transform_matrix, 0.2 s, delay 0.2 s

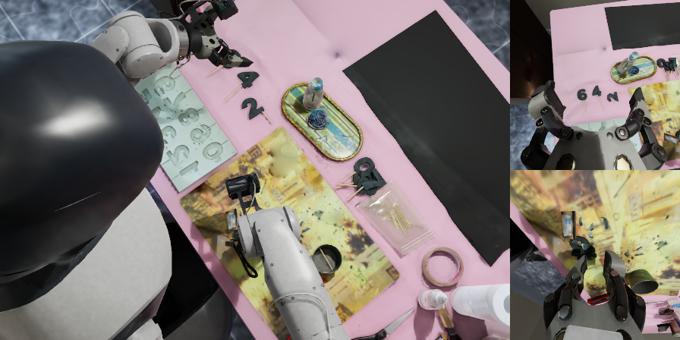R 269 -101 59, 4 15 -99, 94 -35 -2, 29. L 462 238 221, 81 -14 -57, -16 -99 1, 121. Camera 170 -217 1206, 15 20 -97, 80 -60 0
right matrix: 0.343 0.938 0.039 0.269 0.926 -0.345 0.151 -0.101 0.155 -0.016 -0.988 0.059; gripper: 0.029
left matrix: 0.562 -0.162 0.811 0.462 -0.086 -0.987 -0.137 0.238 0.823 0.007 -0.568 0.221; gripper: 0.121

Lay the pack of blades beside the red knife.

right matrix: 0.390 0.921 0.016 0.248 0.918 -0.390 0.072 -0.065 0.073 -0.014 -0.997 0.047; gripper: 0.030
